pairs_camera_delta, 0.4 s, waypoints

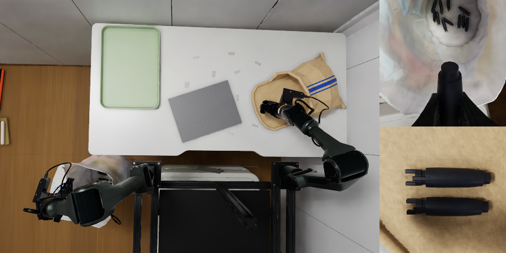R 377 -78 1094, -1 -15 99, 97 22 4, 99. L -491 288 998, -16 14 98, 25 -95 17, 13. Camera 1116, 6 -4 -100

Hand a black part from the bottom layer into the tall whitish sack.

R: position x=+0 y=-1 z=+7 rotation rx=-0.1 ry=+0.0 rz=+0.4 grip=+1 | L: grip=+31
